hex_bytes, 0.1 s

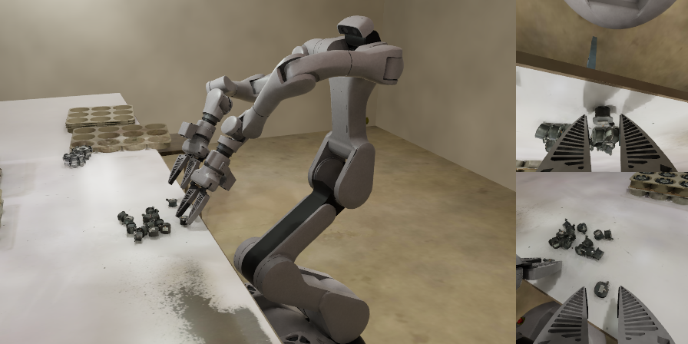R -284 734 1900, -42 76 -49, -75 0 66, 54. L -240 788 1728, -51 77 -39, 61 0 -79, 54. Base. Camera 814, 0 34 94, 100 0 0

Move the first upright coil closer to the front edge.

8008008008008008008A98218047C17FE81381689B800800800
